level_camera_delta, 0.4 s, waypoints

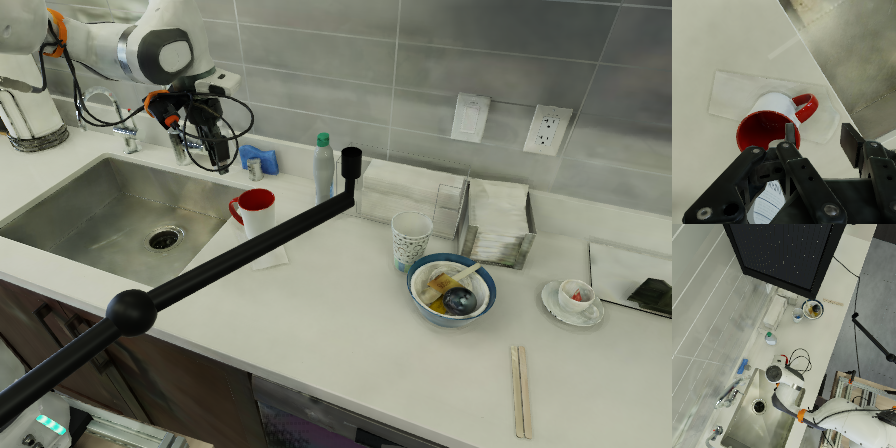R -267 527 821, 6 100 -3, -56 6 83, 41. Camera 722, -1 65 76, 100 1 0

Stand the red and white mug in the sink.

R559531520504523508501
